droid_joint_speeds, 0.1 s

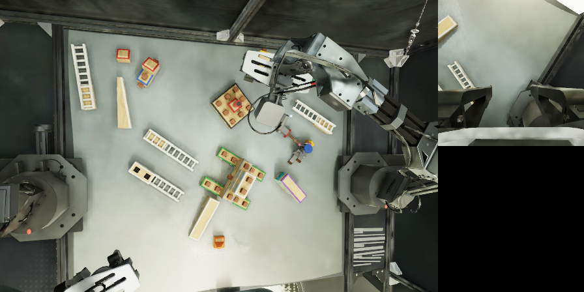R joints -33 33 -31 -2 88 -107, 284 -45 138, 0 -1 -100, -25 -97 1, 53. L joints -33 -30 35 0 85 33, -100 300 195, -4 -1 -100, -46 89 1, 53. Camera 144 198 711, -3 -24 -97, 1 -97 24

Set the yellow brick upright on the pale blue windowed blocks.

[-0.40, 0.18, -0.06, 0.01, -0.12, -0.55, 0.00, 0.00, 0.00, 0.00, 0.00, 0.00, 0.00, 0.02]
